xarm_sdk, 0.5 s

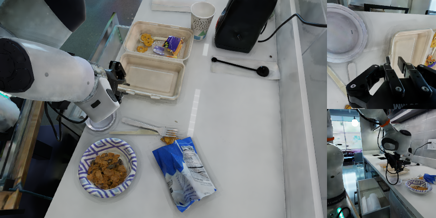R 481 14 57, 26 44 -86, 24 83 50, 21. Camera 587 -308 539, 2 45 -89, 100 -5 -1
arm.set_servo_cartesian([481.5, 13.6, 57.2, 149.8, 6.5, 160.5])
arm.set_gripper_position(208)

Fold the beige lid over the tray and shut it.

arm.set_servo_cartesian([491.2, 12.3, 53.4, 150.5, 7.0, 160.3])
arm.set_gripper_position(201)
